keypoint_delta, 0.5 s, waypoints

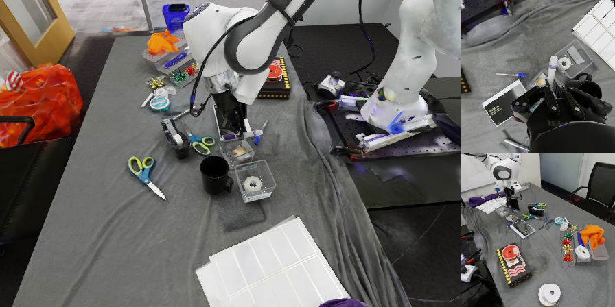R 33 543 497, 31 94 -15, -41 -1 -91, 15. Camera 679, 0 79 61, 100 0 0

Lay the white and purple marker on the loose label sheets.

R581473320436512515448513542
